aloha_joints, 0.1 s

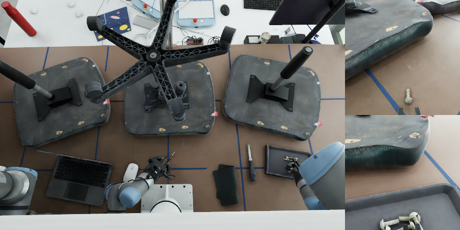R joints -24 -135 113 -64 46 152, 216 -678 25, 61 -27 -74, -41 -91 0, 13. L joints 3 -116 -93 -144 -52 -38, 245 2 44, 55 -49 -67, -67 -75 0, 19. Camera 124 -29 1131, 32 0 -95, -2 -100 0
[0.044, -2.026, -1.617, -2.505, -0.911, -0.657, 0.22, -0.418, -2.363, 1.978, -1.121, 0.799, 2.646, 0.14]

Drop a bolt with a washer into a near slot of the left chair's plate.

[0.008, -2.083, -1.542, -2.527, -0.946, -0.651, 0.22, -0.418, -2.363, 1.978, -1.121, 0.799, 2.646, 0.00]
